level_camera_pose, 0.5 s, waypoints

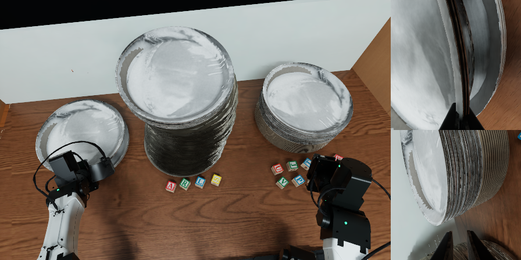R 333 662 250, 16 57 81, -13 82 -55, 13. L -390 798 262, -26 81 52, 34 58 -74, 4. Camera 912, -2 89 46, 100 2 0
R583665312516557581487582445013 L402700316474581552534558426004

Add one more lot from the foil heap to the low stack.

L401692318472576558533565431000
